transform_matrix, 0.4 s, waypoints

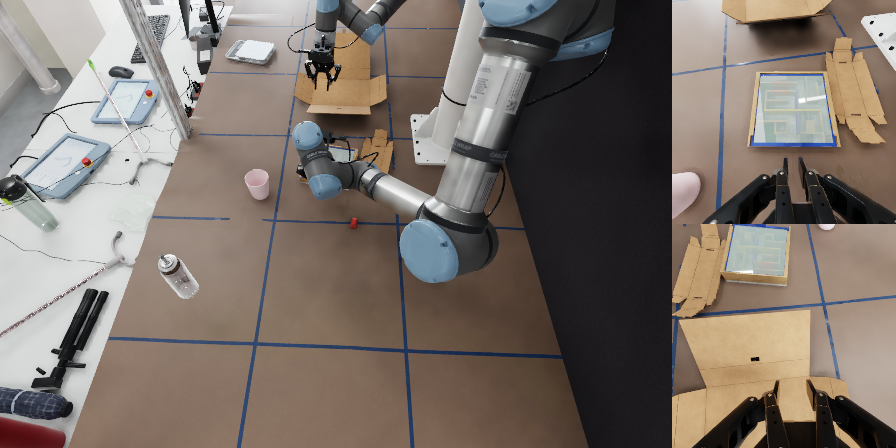R 475 -184 94, 8 18 -98, 99 -10 7, 45. L 456 271 59, -6 -34 -94, -98 18 0, 20. Camera 372 1111 1020, 2 -57 -82, -100 -3 -1
right matrix: 0.087 0.993 0.083 0.475 0.979 -0.100 0.175 -0.184 0.183 0.066 -0.981 0.094; gripper: 0.045
left matrix: -0.172 -0.983 -0.062 0.456 -0.923 0.183 -0.338 0.271 0.343 -0.001 -0.939 0.059; gripper: 0.020

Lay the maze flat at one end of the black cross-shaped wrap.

right matrix: 0.146 0.986 0.076 0.437 0.944 -0.162 0.288 -0.010 0.297 0.030 -0.954 0.104
left matrix: -0.174 -0.983 -0.062 0.456 -0.923 0.185 -0.338 0.271 0.344 -0.002 -0.939 0.059
